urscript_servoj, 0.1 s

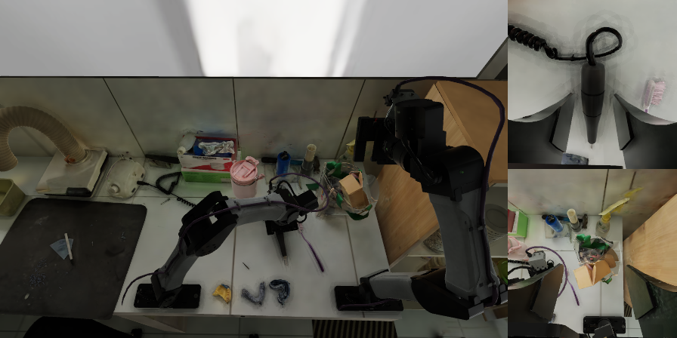R joints 21 76 116 -76 17 11, 276 -254 424, 83 -1 -55, 0 -100 1, 87. L joints -61 124 92 -52 -20 -71, 225 -43 21, 34 9 -94, 20 -98 -2, 52. Camera -159 34 956, 57 1 -82, 1 -100 -1
servoj([0.3578, 1.3296, 2.0331, -1.3254, 0.3044, 0.1960]) # right
rq_move(0) # right
servoj([-1.0661, 2.1645, 1.5974, -0.9071, -0.3474, -1.2475]) # left
rq_move(101) # left

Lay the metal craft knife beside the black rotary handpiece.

servoj([-1.0731, 2.1570, 1.6074, -0.9332, -0.3354, -1.2520]) # left
rq_move(96) # left
